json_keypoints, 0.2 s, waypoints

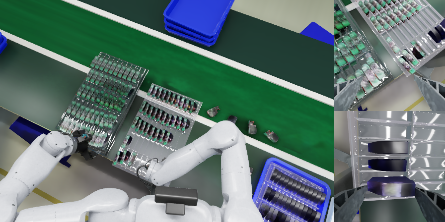R 177 54 62, 15 -4 -99, 94 -31 16, 65. L 255 377 205, 26 -33 -91, -79 -62 0, 82. Camera 65 31 1258, 35 2 -94, 9 -100 1
{"right": {"points": [158.9, 58.4, 180.4, 137.2, 66.9, 55.2, 217.2, 41.0, 68.5]}, "left": {"points": [223.9, 417.2, 313.9, 214.8, 345.7, 205.2, 295.1, 408.5, 205.0]}}

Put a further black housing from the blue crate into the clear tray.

{"right": {"points": [158.2, 58.1, 168.2, 143.3, 62.9, 44.3, 208.7, 41.7, 55.1]}, "left": {"points": [223.9, 417.4, 313.7, 214.5, 345.7, 205.0, 295.4, 408.8, 204.8]}}
